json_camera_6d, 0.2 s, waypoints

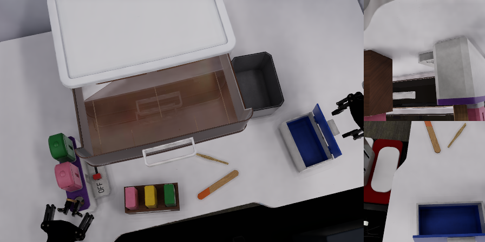R 358 2 859, -31 36 88, -33 -91 26, 49. L -236 184 844, 22 -85 49, -97 -22 6, 15. Camera 978, 0 -28 -96
{"right": {"position": [0.358, 0.002, 0.859], "rotation": [-0.891, 0.214, -0.400, -0.333, -0.906, 0.259], "gripper": 0.049}, "left": {"position": [-0.236, 0.184, 0.844], "rotation": [-0.058, 0.489, 0.870, -0.975, -0.216, 0.057], "gripper": 0.015}}

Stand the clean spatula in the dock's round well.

{"right": {"position": [0.358, 0.003, 0.859], "rotation": [-0.891, 0.215, -0.399, -0.335, -0.906, 0.260], "gripper": 0.050}, "left": {"position": [-0.236, 0.185, 0.856], "rotation": [-0.054, 0.483, 0.874, -0.975, -0.216, 0.059], "gripper": 0.000}}
